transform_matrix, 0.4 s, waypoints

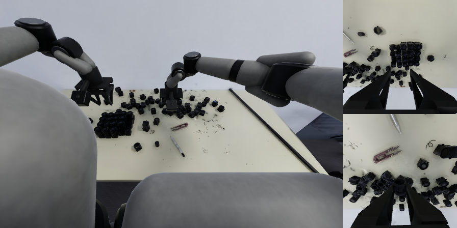R 510 62 98, 1 0 -100, -2 100 0, 26. L 422 319 204, 0 0 -100, 0 100 0, 44. Base. Camera 64 62 510, 69 0 -72, 0 -100 0
right matrix: -1.000 -0.021 0.005 0.510 -0.021 1.000 0.003 0.062 -0.005 0.002 -1.000 0.098; gripper: 0.026
left matrix: -1.000 -0.001 0.004 0.422 -0.001 1.000 0.000 0.319 -0.004 0.000 -1.000 0.204; gripper: 0.044
base: 0.000 0.000 0.000

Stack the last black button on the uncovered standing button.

right matrix: -0.995 0.099 -0.002 0.506 0.099 0.995 0.005 0.124 0.002 0.004 -1.000 0.101; gripper: 0.022
